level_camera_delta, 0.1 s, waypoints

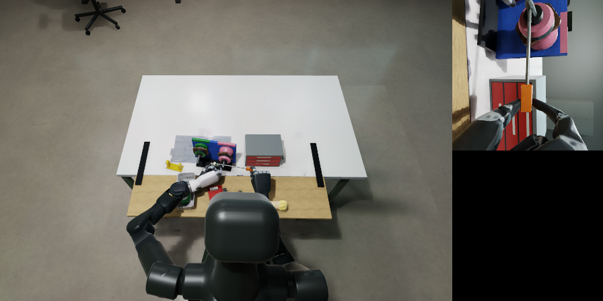R 102 1132 609, -27 30 92, 3 -95 32, 12, tips 8 95 172, 9 129 185, -5 90 119, -23 94 124, -42 95 121. L -74 1166 645, 16 10 98, 99 1 -16, 39, tips -14 106 165, -14 169 173, 1 110 113, 22 112 112, 38 116 113. Camera 1257, -1 85 53, 100 1 0

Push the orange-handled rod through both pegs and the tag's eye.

R495499501501500500488t500500500l500500500 L499501501500499499461t500499500i500500500l500500500
